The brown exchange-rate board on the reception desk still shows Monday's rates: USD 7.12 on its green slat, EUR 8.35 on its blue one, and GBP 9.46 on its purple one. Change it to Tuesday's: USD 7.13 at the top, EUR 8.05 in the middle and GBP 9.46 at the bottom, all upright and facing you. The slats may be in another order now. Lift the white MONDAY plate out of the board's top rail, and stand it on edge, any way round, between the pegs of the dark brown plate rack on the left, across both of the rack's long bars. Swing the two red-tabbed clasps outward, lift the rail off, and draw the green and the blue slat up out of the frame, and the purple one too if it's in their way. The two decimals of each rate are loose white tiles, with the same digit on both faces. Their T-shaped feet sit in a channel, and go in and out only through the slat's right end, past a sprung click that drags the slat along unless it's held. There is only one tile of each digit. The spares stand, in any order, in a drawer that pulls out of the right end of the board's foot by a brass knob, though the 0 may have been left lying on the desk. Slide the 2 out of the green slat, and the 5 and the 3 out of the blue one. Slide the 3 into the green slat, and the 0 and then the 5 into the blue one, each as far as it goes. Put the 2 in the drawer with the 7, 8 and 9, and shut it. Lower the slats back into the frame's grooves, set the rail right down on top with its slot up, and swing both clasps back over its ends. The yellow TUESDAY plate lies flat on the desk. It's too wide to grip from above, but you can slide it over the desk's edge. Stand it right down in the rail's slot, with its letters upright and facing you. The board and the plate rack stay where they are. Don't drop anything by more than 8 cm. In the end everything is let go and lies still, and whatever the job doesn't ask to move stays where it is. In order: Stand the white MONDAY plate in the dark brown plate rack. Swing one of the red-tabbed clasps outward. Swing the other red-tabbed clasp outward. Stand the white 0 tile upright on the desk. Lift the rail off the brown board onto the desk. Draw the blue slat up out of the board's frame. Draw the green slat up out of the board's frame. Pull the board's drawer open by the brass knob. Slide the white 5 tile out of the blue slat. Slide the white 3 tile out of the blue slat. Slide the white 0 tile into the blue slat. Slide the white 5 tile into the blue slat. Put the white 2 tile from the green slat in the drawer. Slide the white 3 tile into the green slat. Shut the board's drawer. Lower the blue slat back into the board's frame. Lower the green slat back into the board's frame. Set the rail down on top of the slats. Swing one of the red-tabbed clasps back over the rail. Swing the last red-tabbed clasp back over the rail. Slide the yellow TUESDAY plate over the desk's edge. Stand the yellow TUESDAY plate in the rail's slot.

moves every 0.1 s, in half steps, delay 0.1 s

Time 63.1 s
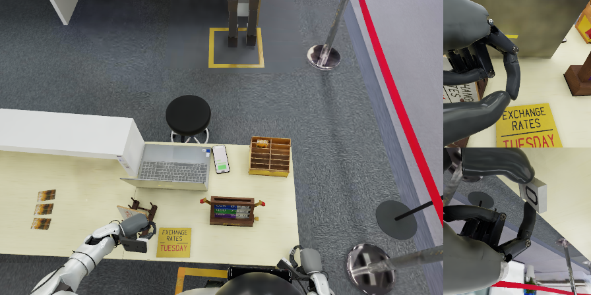C561 R583832303466581548550472582024e618772219 L437791314558578477454508412000e379737255

R503506488505522528490
R501504488505522530490e439516469
R501506488503522530490e431516466
R503508486503526532490
